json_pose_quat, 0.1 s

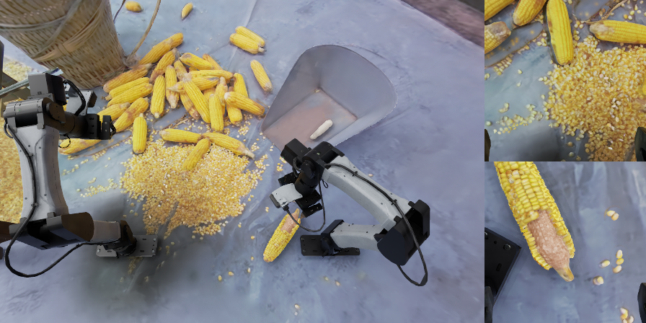R 106 -210 167, -19 14 -97, 86 50 -10, 97. L 278 390 321, 46 -1 -89, 0 -100 1, 97. Camera -166 -32 972, 46 -1 -89, 0 -100 1
{"right": {"position": [0.106, -0.210, 0.167], "rotation": [0.121, -0.502, -0.856, -0.014], "gripper": 0.097}, "left": {"position": [0.278, 0.390, 0.321], "rotation": [0.004, 0.972, -0.001, 0.234], "gripper": 0.097}}

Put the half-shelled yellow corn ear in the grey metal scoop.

{"right": {"position": [0.082, -0.205, 0.164], "rotation": [0.157, -0.387, -0.908, -0.038], "gripper": 0.098}, "left": {"rotation": [0.004, 0.972, -0.001, 0.235], "gripper": 0.098}}
